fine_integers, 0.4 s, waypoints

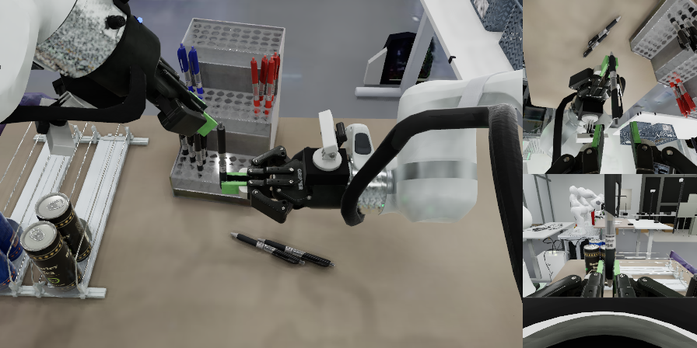R 427 41 206, 0 100 0, 100 0 0, 10. L 415 69 346, 25 -52 -82, 90 44 0, 33. Camera 8 5 719, 65 -2 -76, 0 -100 2
42674,4057,20593,-12046,-12129,-12108,980,41508,6924,34594,13658,21974,-4342,3326

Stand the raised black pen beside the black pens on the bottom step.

42700,4081,20701,-12017,-12110,-12145,37,42564,5173,31644,13643,21979,-4336,3422
